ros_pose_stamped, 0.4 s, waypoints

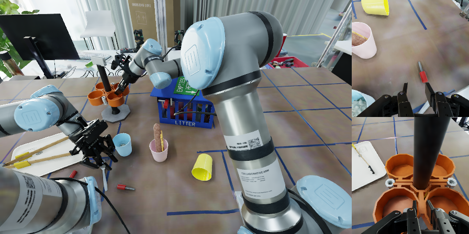R 599 234 150, 11 66 -75, 99 -17 1, 22. L 219 198 95, -28 -48 -83, -91 40 9, 32. Camera -144 -25 651, 73 -3 -68, -6 -100 -2
right_pose: {position: {x: 0.5990, y: 0.2338, z: 0.1498}, orientation: {x: -0.713, y: -0.604, z: -0.274, w: 0.228}}
right_gripper: {position: 0.0222}
left_pose: {position: {x: 0.2189, y: 0.1978, z: 0.0949}, orientation: {x: 0.536, y: -0.793, z: 0.123, w: 0.262}}
left_gripper: {position: 0.0324}

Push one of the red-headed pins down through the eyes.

right_pose: {position: {x: 0.5989, y: 0.2338, z: 0.1499}, orientation: {x: -0.713, y: -0.604, z: -0.273, w: 0.228}}
right_gripper: {position: 0.0002}
left_pose: {position: {x: 0.1763, y: 0.1833, z: 0.0446}, orientation: {x: 0.473, y: -0.845, z: 0.040, w: 0.246}}
left_gripper: {position: 0.0321}
